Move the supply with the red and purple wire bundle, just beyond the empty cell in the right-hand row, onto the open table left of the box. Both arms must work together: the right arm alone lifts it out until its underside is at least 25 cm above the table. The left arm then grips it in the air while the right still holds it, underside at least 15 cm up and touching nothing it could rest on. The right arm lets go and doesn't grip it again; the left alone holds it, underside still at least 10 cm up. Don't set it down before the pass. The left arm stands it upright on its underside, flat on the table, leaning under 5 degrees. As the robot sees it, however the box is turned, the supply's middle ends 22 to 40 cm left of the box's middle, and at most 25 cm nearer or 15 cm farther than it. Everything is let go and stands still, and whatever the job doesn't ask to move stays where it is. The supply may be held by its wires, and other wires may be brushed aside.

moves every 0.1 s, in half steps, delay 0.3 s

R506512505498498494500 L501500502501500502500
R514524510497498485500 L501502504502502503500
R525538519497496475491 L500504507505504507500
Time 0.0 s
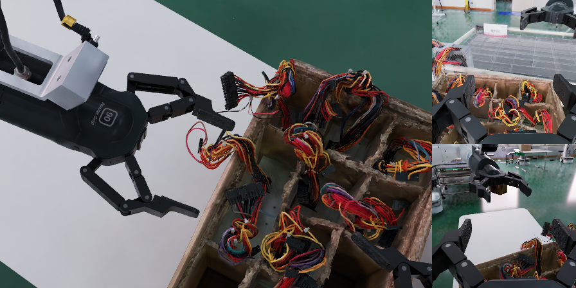C569 R520629272430507571571501571096e567629156 L504634293593515466466495406095e376620288

R532550524495494469491 L500504507504504509500
R534554527493494466486e531452547 L500502507507504510500
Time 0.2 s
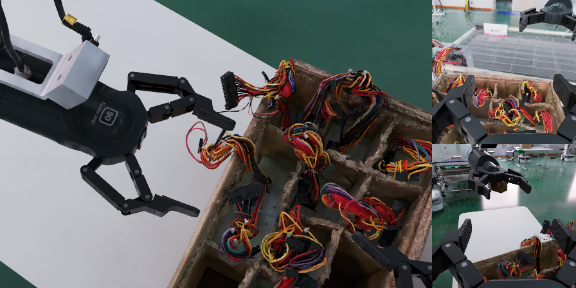C569 R521631273429510570570499571096e568628158 L504634293593516466466495406095e376620289

R534552527495494465490e527448542 L500504507507504510500
R541552527495494465486 L501506509507504510500
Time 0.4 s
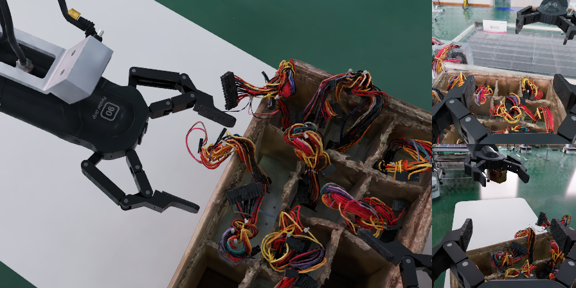C569 R524635275430518569569494572091e570626161 L504634294592519465465496406095e377619290

R540552528495494465490 L501506509507504510500
R534552527495494465486 L501504509504506509500e516468523
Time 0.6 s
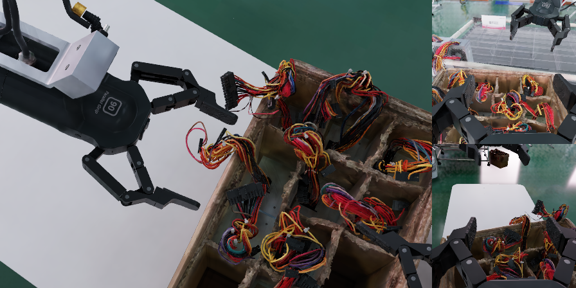C569 R527641277431528566566488574083e573622166 L504634295591523464464497407095e379617292

R534554527495494465491 L500504507504506509500e518466522
R536556526493494466486e511456536 L500502507504504509500
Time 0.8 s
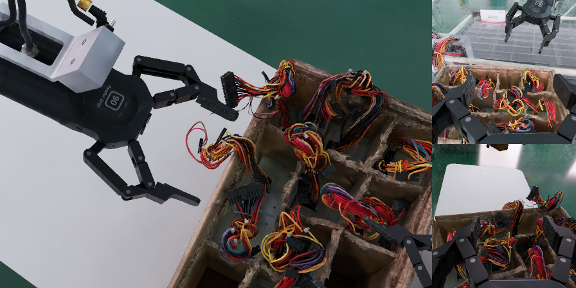C569 R531647280434538565563481575075e575618171 L504635296589526464463497407095e381615294

R535554529493494466491e510454535 L500504507507504510500
R538548529495494465486 L501506509507504510500
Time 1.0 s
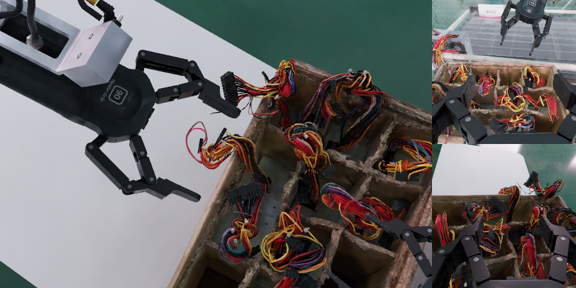C569 R535653282438548562558475577067e576615175 L504635297588530462461498408095e382612296

R538550529495492465491 L501504509507504510500
R532546524495494469492 L500504507506504508500
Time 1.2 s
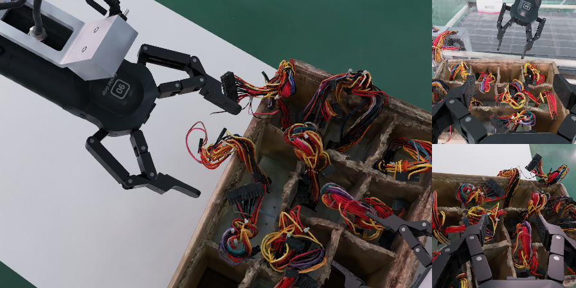C569 R538659284443557559553471579060e576611179 L504635298586534462460498408095e384609298

R526540523496496473500 L501504504505504507500
R519528516497496482500 L500504503502504506500e507470510
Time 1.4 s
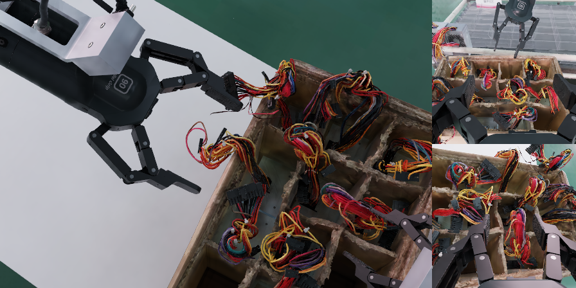C569 R542664287449565557548466581052e577608182 L504636299585537462459499409095e386607300

R514520512498496487500e503480510 L501502502e503470508
R506510505500498493500e503482500 L501500504
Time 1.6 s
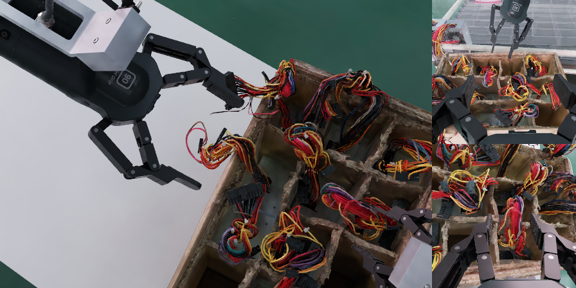C569 R545669289455571555543463583048e577607186 L505636300583540461458500409095e388605301

R501498504 L499500506
R503496500
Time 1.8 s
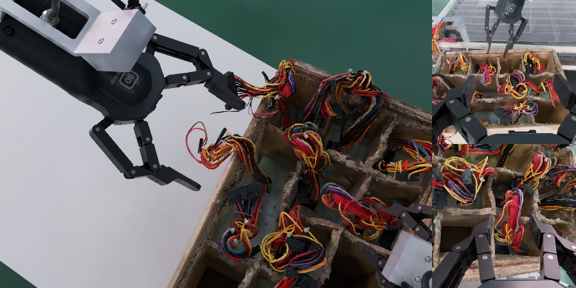C569 R547672291458574553539462584047e577606187 L505636299582542460456500410095e389603302

R503500500
hold
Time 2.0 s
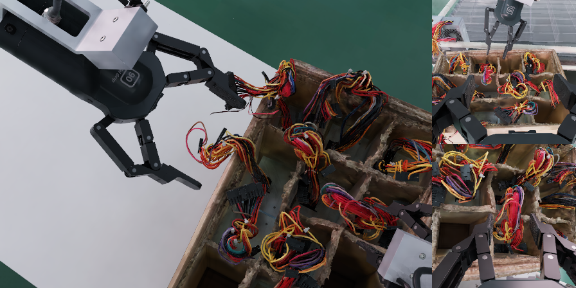C569 R547673291459575553538461584047e577604188 L505636300582542460456499410095e389601303

hold
hold
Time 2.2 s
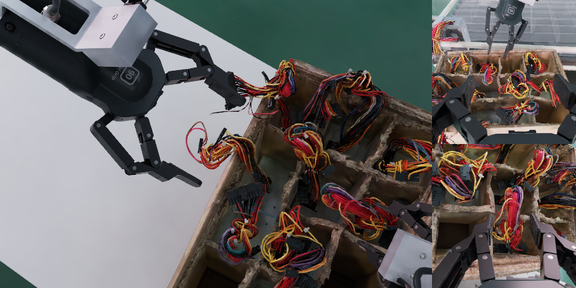C569 R547673291460574553538461584047e577604187 L505636300582542461457500410095e389601303

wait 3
R495506511
R491516519
R484530529
R481540533
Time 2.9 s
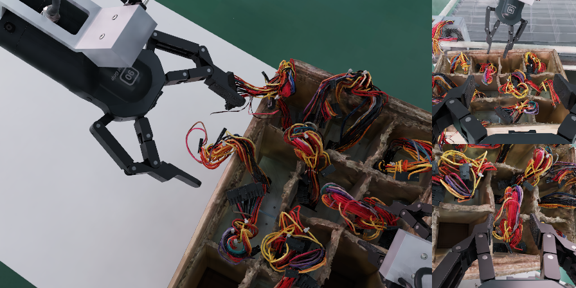C569 R548673292460574553538461584047e577604188 L505636300582542460457499410095e389601303

R477542533
R475542530
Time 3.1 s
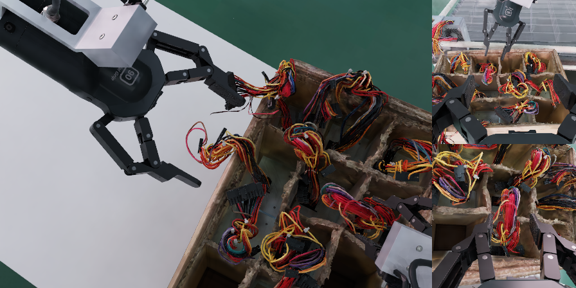C569 R547674294460574554538460583047e576605189 L505636300582542460457499410095e389601303

R477536523
R483530517
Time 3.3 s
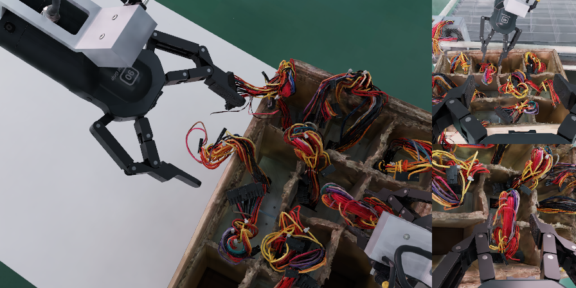C569 R545678298460574554538460583047e575607192 L505636300582542460457499410095e389601303

R488522511
R492516506
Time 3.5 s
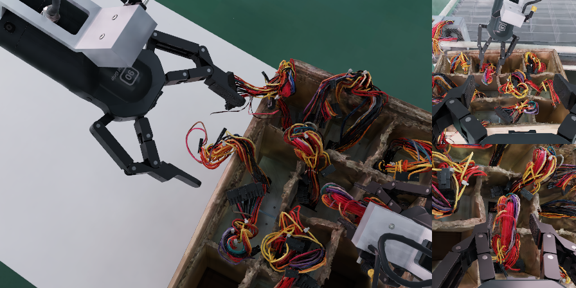C569 R543682301460574554538460584047e574609194 L505636300582542460457499410095e389601303

R495510503500500500460
R497506500500500500460
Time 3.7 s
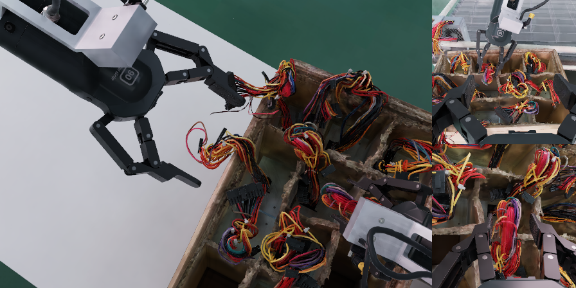C569 R542684302460574554538460584047e573610196 L505636300582542460457499410095e389601303

R499504498498500501465
R499502498498500501484
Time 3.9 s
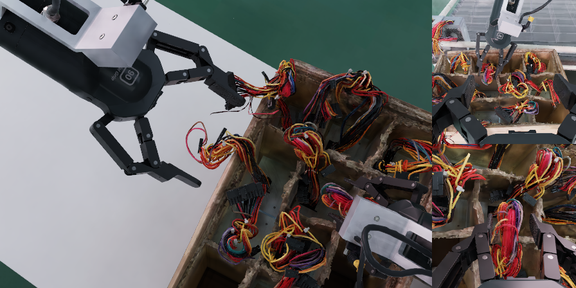C569 R541685303460574554538460584041e573610196 L505636300582542460457499410095e389601303

R499502498499500498484
R500502497499500498484
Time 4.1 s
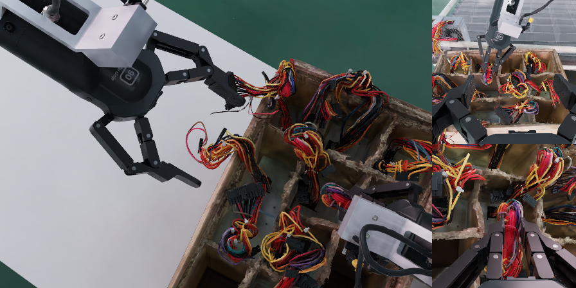C569 R541685303460574554538460584017e573611196 L505636300582542460457499410095e389601303

hold
hold
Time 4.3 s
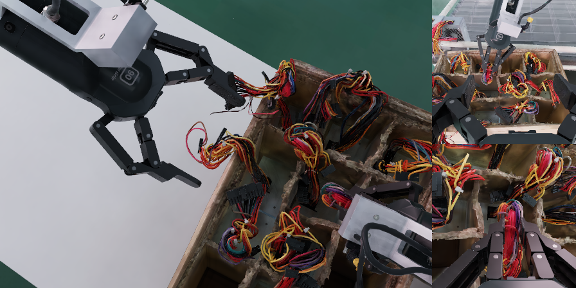C569 R541685303460574553538461584017e573611197 L505636300582542460457499410095e389601303

hold
hold
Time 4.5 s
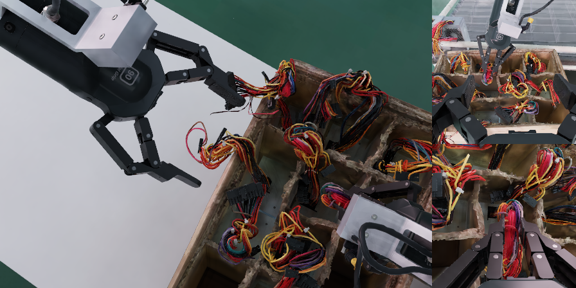C569 R541685303460574553538461584017e573611197 L505636300582542460457499410095e389601303

R503488498501500502490
R503474498502502503490
R507444500505504507490
R506418505507504510490
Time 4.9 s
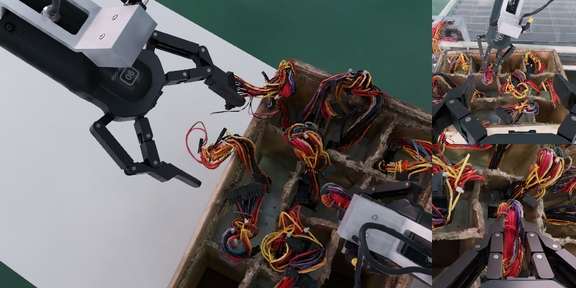C569 R541685303460575553538461584017e573610197 L505636300582542460457499410095e389601303

R508384511510504515490
R511368509513506515490
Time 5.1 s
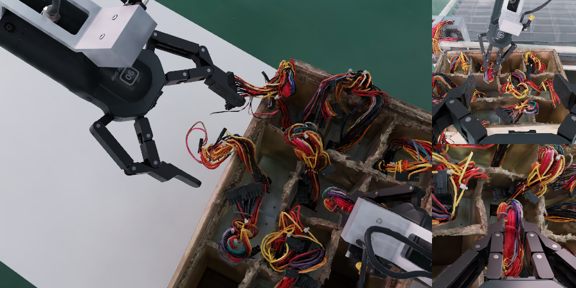C569 R542684301459575553539462584017e573609196 L505636300582542460457499410095e389601303

R511358509513506515490
R511358509513506515490
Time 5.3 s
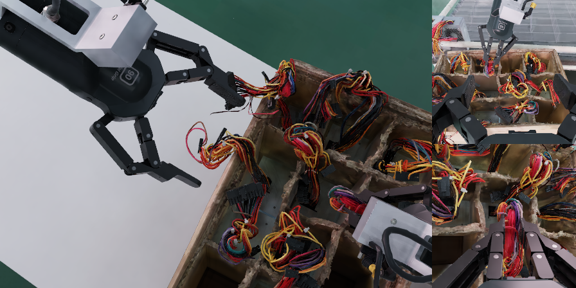C569 R543677300458573554541463583016e574607194 L505636300582542460457499410095e389601303

R511358509513506515490
R510358507513506515490
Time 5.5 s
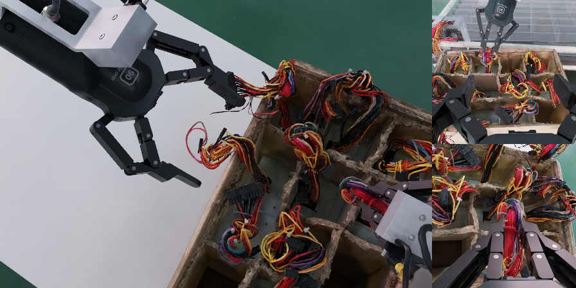C569 R544666300455569557545463581016e575603193 L505636300582542460457499410095e389601303

R509358506513506515490
R507356507513504515490
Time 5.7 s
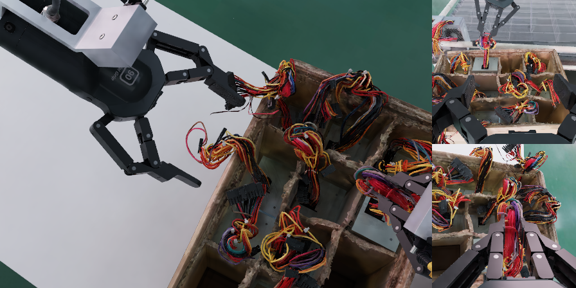C569 R546654300453566559549463579016e576598193 L505636300582542460457499410095e389601303

R501356509510504510490e495416506
R494354512508502504490e486404512
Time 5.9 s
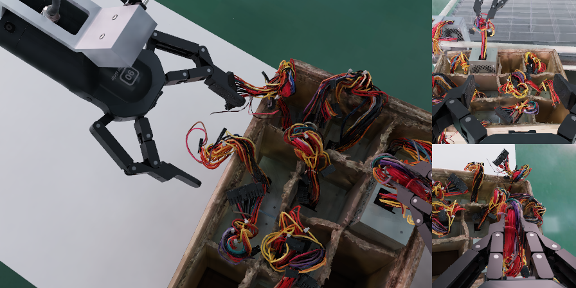C569 R548642299452562562552463577016e577594192 L505636300582542460457499410095e389601303

R475356510508500501490
R459364507507498500490
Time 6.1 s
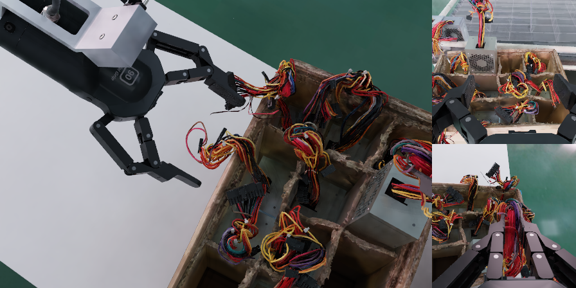C569 R549631299451559564556464575016e577587193 L505636300582542460457499410095e389601303

R419406496506492501490
R392440493506492501490
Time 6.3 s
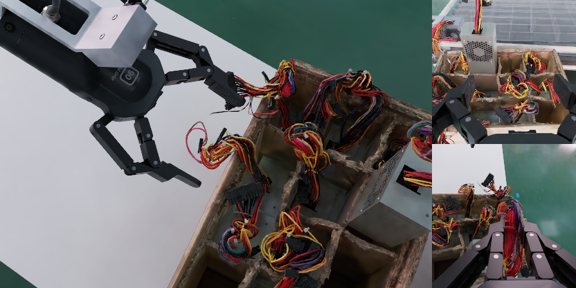C569 R549618299451558565557464574016e575578194 L505636300582542460457499410095e389601303

R379468488506488501490
R384478489506490501490e507496468
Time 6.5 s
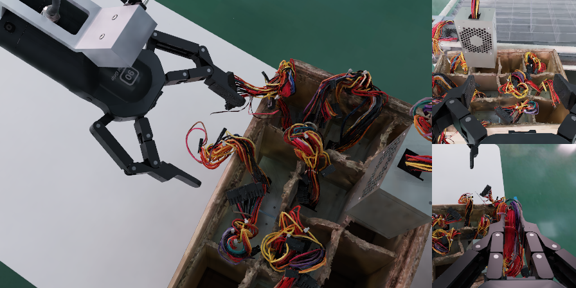C569 R544608299451557565556464574016e574573194 L505636300582542460457499410095e389601303

R401482494506492501490e503490473
R412478494507492503490
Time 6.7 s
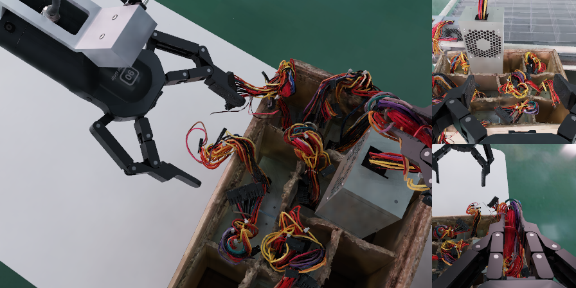C569 R533605297448558564554464576016e575572192 L505636300582542460457499410095e389601303

R440478501507496503490
R454482501
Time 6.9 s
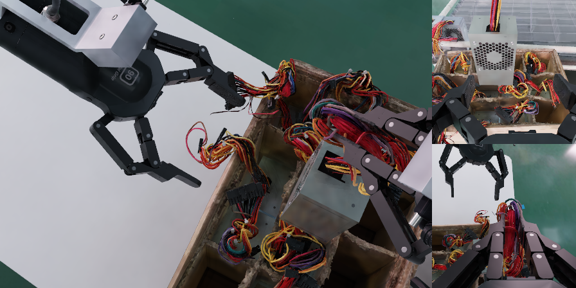C569 R522605296447558562551464578016e575572190 L505636300582542460457499410095e389601303

R479482505
R493480507
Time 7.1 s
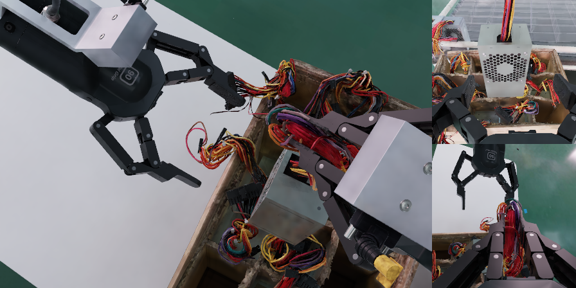C569 R514605295445557561549463579016e575572189 L505636300582542460457499410095e389601303

R499480508
R497480507
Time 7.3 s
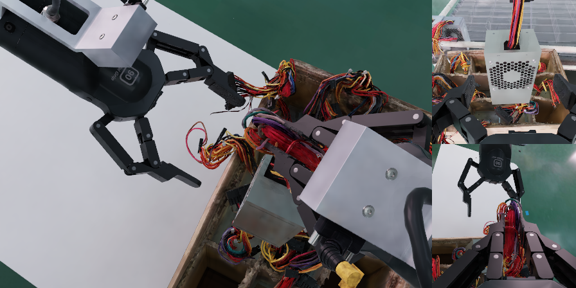C569 R510605294444557560549464579016e575572188 L505636300582542460457499410095e389601303

R497482507
R497482507
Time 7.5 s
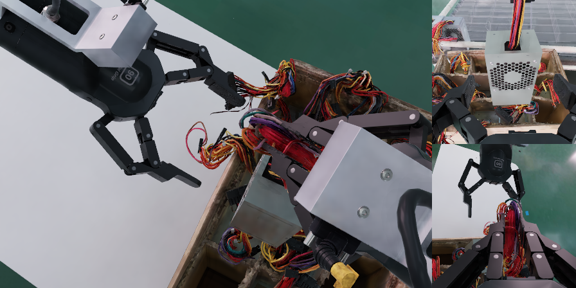C569 R510605294445557560549463579016e575572188 L505636300582542460457499410095e389601302

R497482510
R497482510
R496482508 L511508495503498505500
R496482508 L523514491507494510500
R496482508 L537522486510494510500
R497482507 L544528486509496509500
R497482507 L547530484505498504500
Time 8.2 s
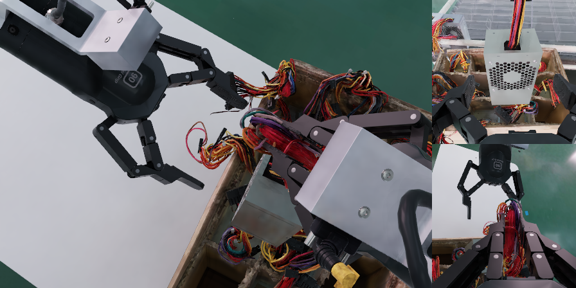C569 R510605294445557561549463579016e575572188 L506637299581545462458499409095e389601302

R497482507 L549528480
R497482507 L539526482
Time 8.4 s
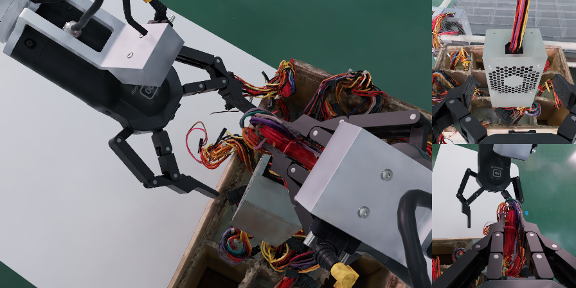C569 R510605294445557561549463579016e575572188 L510640298580549465460500408095e388601302

R497482507 L531520485
R496484505 L522512489
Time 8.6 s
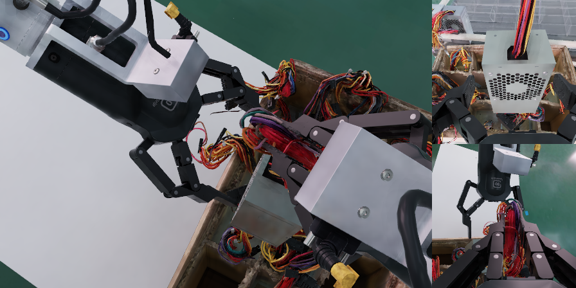C569 R510605294445557561549463579016e575572188 L514642297580550466461501408095e390602303

R498488504 L516508491
R497492502 L508504494500502500460
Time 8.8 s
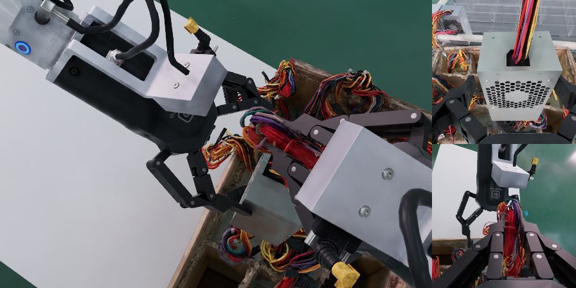C569 R510604294445557561549463579016e575572188 L518645295580550466461501408095e391603303

R498494501 L505504497500502500460
R498494501 L502502499500500500460
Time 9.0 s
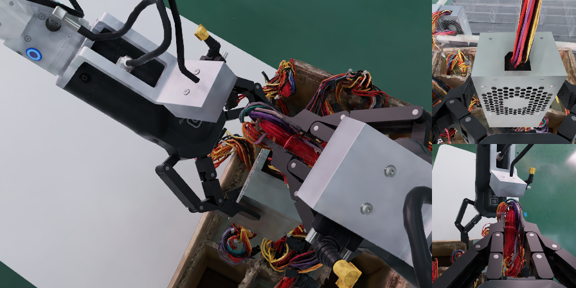C569 R510603295444556561549463579016e575572188 L520646294580550466461501408095e392604303

R496494501 L502502499500500500460
R496496501 L502502499500500500460
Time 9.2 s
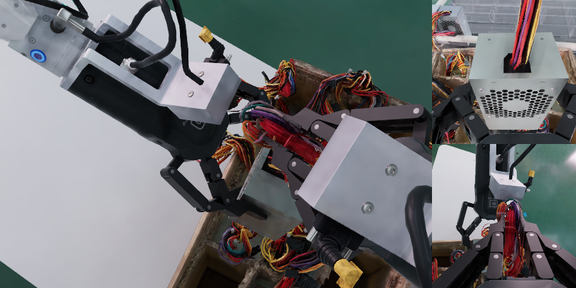C569 R510603295444556562549463579016e575572188 L520646294580550466460501408086e393604303

R496496501 L502502499500500500460
R496494501
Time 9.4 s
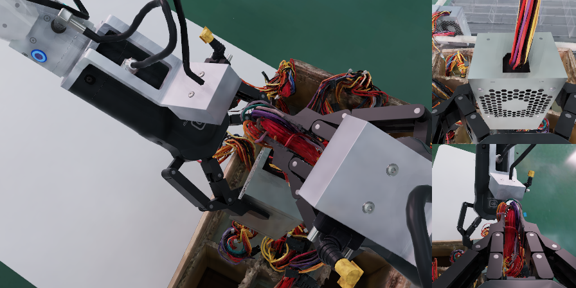C569 R510603295445556562549463578016e575572188 L520646294580550466460501408084e393604303

R497494502
R497494502
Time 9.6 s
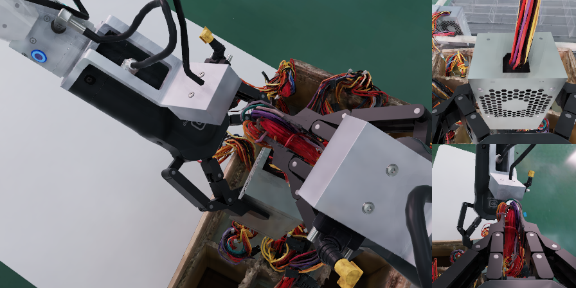C569 R510603295445556562549463579016e575571188 L520646294580550466460501408084e393604303

R497494502
R496496501
R496494501
R496494501
R496494501
R496494501500498500540
R496494501500498500540
R497500500500498500534
R503518493496500498514 L506480498
R503520493 L507480500
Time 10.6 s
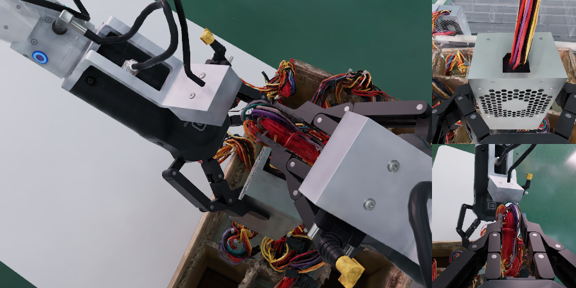C569 R510601296444555562549462578032e575571188 L520648294579551466460501408084e393604303

R503518493 L506486501
R504518495 L505488504
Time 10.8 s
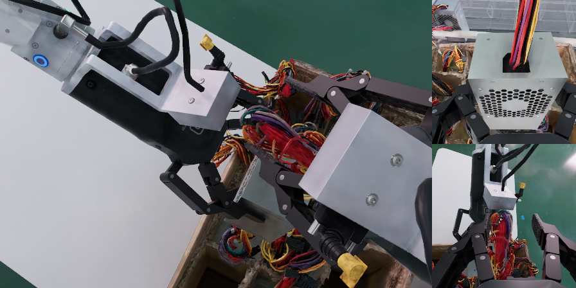C569 R510600296444554562549461578054e575571189 L519649294579551466460500408084e393604303

R504518495 L503488505
R518512480496502498500 L494490512
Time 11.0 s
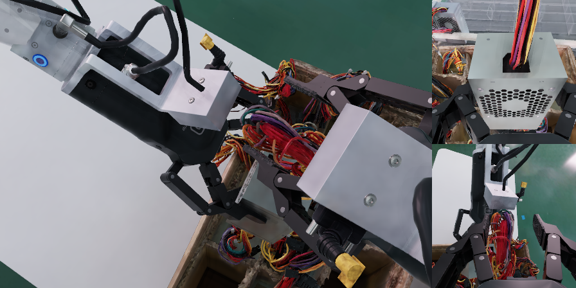C569 R509600296444554562549462578055e575571189 L520648293579551466460501408084e393604303

R533506467496506498500 L482490520499496498490
R557494445497512500500 L460490533498492497490
R571484430497514500500 L444490542498490497490
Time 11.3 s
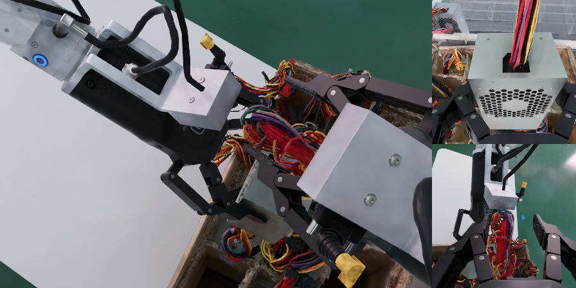C569 R510600295444554562549462578055e575571188 L520648294579551466460501409084e393604303

R570484433496514498500 L426494555497486495490
R562488442496512498500 L416492562498484494490
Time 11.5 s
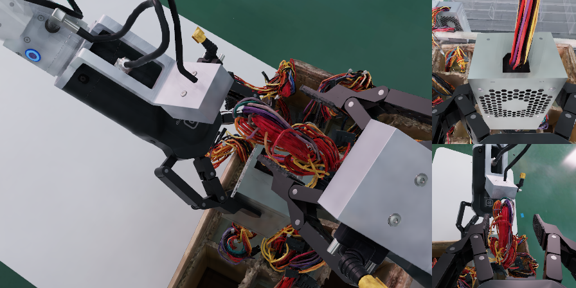C569 R513598292446554564552462577055e576570184 L517647296580550467461501408084e391604302

R545498456496510498500e497488448 L410498566497482495490
R533502467497508500500e496488456 L411500565497484495490
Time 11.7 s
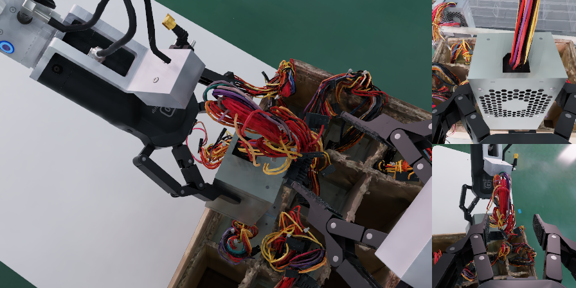C569 R520595286449554566555462574055e577570177 L511647300581549469464501407084e386604300

R516508481 L413510561495482493490
R507514490 L414518558495480493490
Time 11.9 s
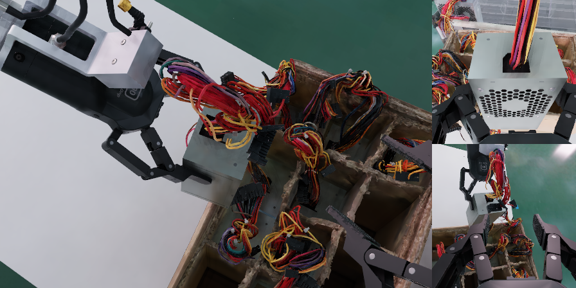C569 R525593281451554568558462572055e576569172 L502648306584548473469501405084e379603297

R503520493 L419534555497476495490
R504520495 L422544553497476495490
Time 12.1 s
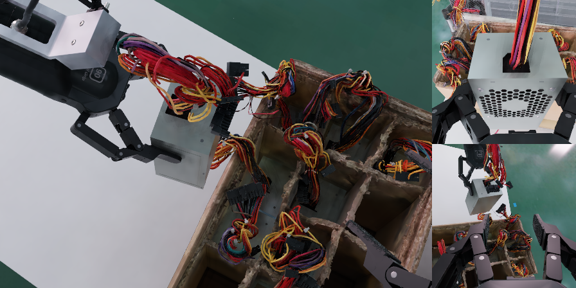C569 R528591279453554570560461570055e576568169 L493649313586546478474501403084e374603294

R504520495 L431558549497474495490
R504520495e495486489 L441568544497472495490
